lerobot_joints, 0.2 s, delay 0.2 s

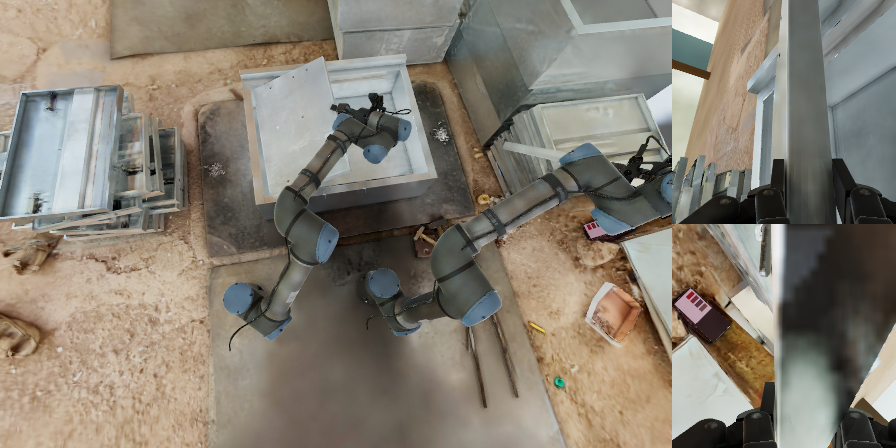R joints -157 -103 -48 -68 93 -128, 163 -984 684, 34 -70 -63, 74 -21 64, 30. L joints -131 -137 -42 -92 161 -24, 682 -154 387, 62 71 -34, 10 -49 -87, 30. Camera -109 -14 1374, 30 -9 -95, -11 -99 5
{"right_j1.pos": -157.2, "right_j2.pos": -103.4, "right_j3.pos": -47.7, "right_j4.pos": -68.3, "right_j5.pos": 92.6, "right_j6.pos": -127.8, "right_grip.pos": 34, "left_j1.pos": -130.9, "left_j2.pos": -136.5, "left_j3.pos": -41.6, "left_j4.pos": -91.9, "left_j5.pos": 160.7, "left_j6.pos": -24.1, "left_grip.pos": 34}

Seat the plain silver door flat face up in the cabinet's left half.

{"right_j1.pos": -157.2, "right_j2.pos": -103.4, "right_j3.pos": -47.8, "right_j4.pos": -68.3, "right_j5.pos": 92.6, "right_j6.pos": -127.8, "right_grip.pos": 0, "left_j1.pos": -131.3, "left_j2.pos": -140.6, "left_j3.pos": -45.9, "left_j4.pos": -90.0, "left_j5.pos": 163.4, "left_j6.pos": -27.6, "left_grip.pos": 0}
